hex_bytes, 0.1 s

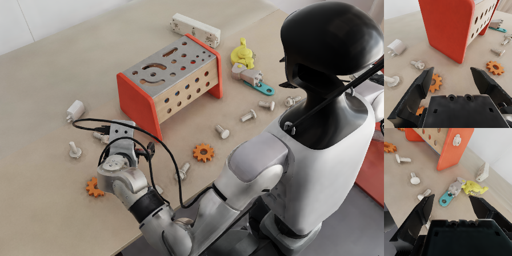R 255 692 751, -83 51 23, 4 -36 93, 70. L -135 698 513, 12 50 86, 99 0 -14, 74. Camera 780, 0 78 62, 100 0 0

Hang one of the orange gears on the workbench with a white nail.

8027F180880D80B79C3747BB79582F83F7AE7C5172
